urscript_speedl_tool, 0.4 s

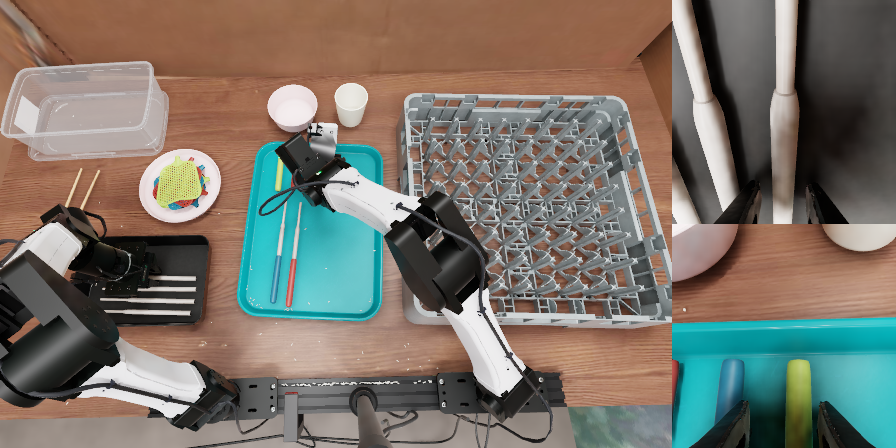R -34 764 424, 4 74 67, 100 1 -7, 31. L -390 776 157, 18 98 0, 1 0 100, 23. Camera 793, 0 94 33, 100 1 0

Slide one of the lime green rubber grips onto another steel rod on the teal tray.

speedl(in_tool([-0.002, 0.001, 0.001, -0.01, 0.00, 0.00]), a=5) # right
rq_move(207) # right
speedl(in_tool([-0.001, 0.001, 0.000, 0.01, 0.00, 0.00]), a=5) # left
rq_move(220) # left
